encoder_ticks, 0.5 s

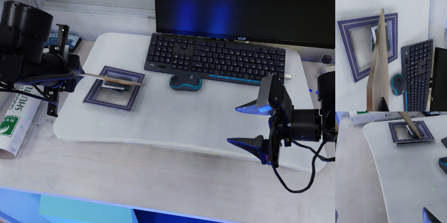R joints 2 102 77 -37 -62 -61, 390 -136 139, 17 89 -43, 98 -20 -2, 80. L joints -13 90 83 -37 -6 -95, 442 208 176, 67 -10 -73, 73 -7 68, 4. Camera 86 -42 559, 60 10 -80, 16 -99 0
2066,3205,2921,1627,1339,1358,80,1896,3070,2987,1630,1985,964,4

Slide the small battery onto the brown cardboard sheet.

2066,3205,2921,1627,1339,1358,80,1763,2953,2706,1919,1851,900,0
